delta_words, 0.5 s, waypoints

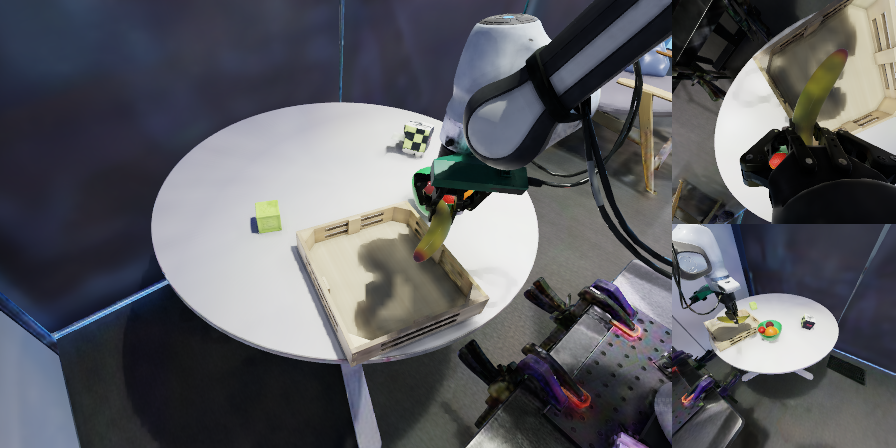R 210 464 496, -2 100 1, -99 -2 14, 35. Camera 601, 1 70 71, 100 -1 0

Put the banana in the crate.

R left 64 down 52 near 16 tipnear 1 cw 1 tipright 1 close 35
